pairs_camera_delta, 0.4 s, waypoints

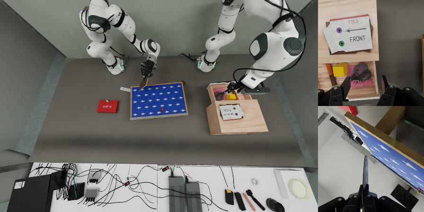R -134 -244 971, -32 94 -14, 79 35 51, 6. L 496 -97 709, 5 33 94, -100 1 5, 59. Camera 1054, -4 -33 -94

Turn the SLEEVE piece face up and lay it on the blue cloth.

R: position x=+22 y=+13 z=-29 rotation rx=-6.7 ry=+38.0 rz=+4.5 grip=-5 | L: position x=+0 y=+0 z=+0 grip=-1
